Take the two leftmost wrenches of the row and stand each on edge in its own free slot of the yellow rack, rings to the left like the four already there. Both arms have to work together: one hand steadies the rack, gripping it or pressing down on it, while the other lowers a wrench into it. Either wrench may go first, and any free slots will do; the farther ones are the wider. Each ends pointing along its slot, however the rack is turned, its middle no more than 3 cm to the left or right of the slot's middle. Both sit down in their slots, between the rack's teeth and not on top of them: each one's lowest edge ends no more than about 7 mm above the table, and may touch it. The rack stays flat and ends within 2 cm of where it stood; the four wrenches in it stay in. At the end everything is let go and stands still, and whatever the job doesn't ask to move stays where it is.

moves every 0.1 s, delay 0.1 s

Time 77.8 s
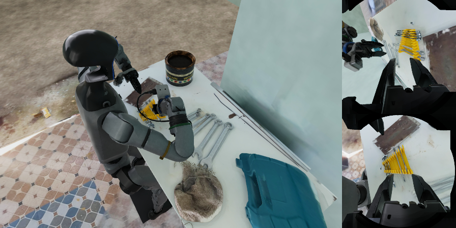C551 R489674394473576559595513527040e511644330 L468673416548556432479582553030e413625437

hold
hold
hold
hold
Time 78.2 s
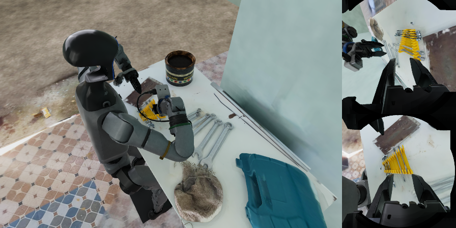C551 R489674394473576559595513527040e511644330 L468673416548556432479582553030e413625437

hold
hold
hold
hold
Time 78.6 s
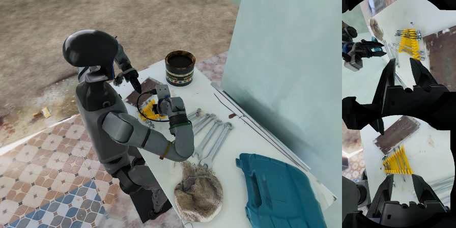C551 R489674394473576559595513527040e511644330 L468673416548556432479582552030e413625437

done
